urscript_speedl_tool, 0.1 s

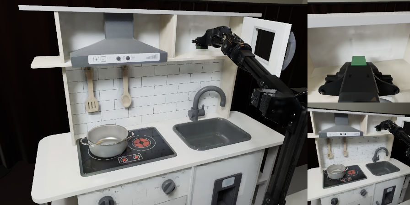R 164 83 746, -21 15 97, 98 2 21, 26. Camera 385, 1 37 93, 100 -3 0

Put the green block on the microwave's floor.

speedl(in_tool([-0.032, 0.011, 0.019, 0.00, 0.03, -0.01]), a=5)
rq_move(255)
